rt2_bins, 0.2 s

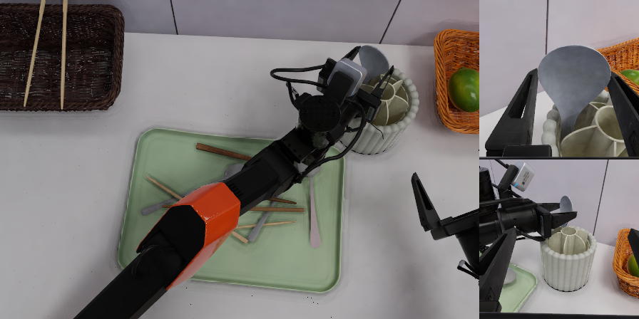R 313 -249 235, 92 38 7, 38 -93 2, 97. L 514 -168 163, 82 -57 -2, -57 -82 8, 59. Camera 71 27 925, 33 2 -94, 5 -100 0

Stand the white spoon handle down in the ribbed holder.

0 128 128 128 128 128 128 0 128 128 127 128 128 128 209
